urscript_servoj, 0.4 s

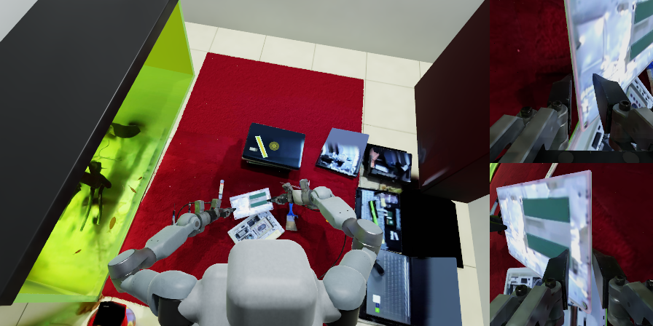R joints -20 56 -53 46 73 -19 -46, 491 -102 86, 13 79 -60, 53 -57 -63, 21. L joints 44 -46 33 -75 -82 13 14, 441 91 78, 42 -67 -61, -27 -73 63, 19. Camera 1 50 1538, 44 -1 -90, 0 -100 1
servoj([-0.3407, 0.9732, -0.9190, 0.8102, 1.2732, -0.3252, -0.8113]) # right
rq_move(203) # right
servoj([0.7664, -0.8008, 0.5770, -1.3063, -1.4329, 0.2259, 0.2448]) # left
rq_move(207) # left

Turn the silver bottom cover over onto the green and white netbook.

servoj([-0.3339, 0.8863, -0.9699, 0.9562, 1.1341, -0.1497, -0.8663]) # right
rq_move(231) # right
servoj([0.6808, -0.7345, 0.6601, -1.3103, -1.1864, 0.1709, 0.4756]) # left
rq_move(242) # left
